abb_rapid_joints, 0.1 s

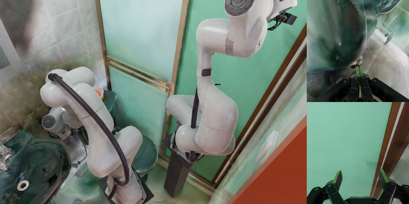R joints -40 -81 -3 -104 -42 88 15, -143 -377 832, 7 -94 -34, -100 -7 0, 87. L joints 11 41 -1 -119 -104 165 -126, 565 313 -66, 42 -22 -88, -73 50 -47, 1. Camera -431 428 1137, 51 -46 -73, -63 -78 5
T_ROB_R: MoveAbsJ [-39.9,-80.6,-2.6,-103.6,-42.0,88.1,14.7], vmax, fine, tool0;
T_ROB_R: g_MoveTo 87.3;
T_ROB_L: MoveAbsJ [10.6,41.0,-1.4,-119.0,-104.0,164.8,-126.2], vmax, fine, tool0;
T_ROB_L: g_MoveTo 0.6;

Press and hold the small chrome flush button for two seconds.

T_ROB_R: g_MoveTo 87.6;
T_ROB_L: MoveAbsJ [10.2,41.8,-1.8,-118.8,-105.4,164.2,-124.7], vmax, fine, tool0;
T_ROB_L: g_MoveTo 0.0;
